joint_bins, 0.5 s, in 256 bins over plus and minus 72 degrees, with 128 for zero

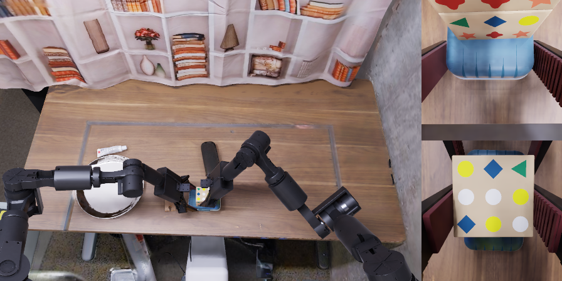R joints -51 88 77 -93 40 102 -37, 396 4 75, 0 34 -94, 100 1 0, 55. L joints 30 62 -20 -93 -71 50 10, 399 38 27, 0 -50 -86, -100 2 -1, 73. Camera -41 -15 1340, 47 0 -88, 1 -100 1

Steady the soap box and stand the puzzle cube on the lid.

127 128 128 127 128 127 128 226 128 128 128 128 128 128 128 198
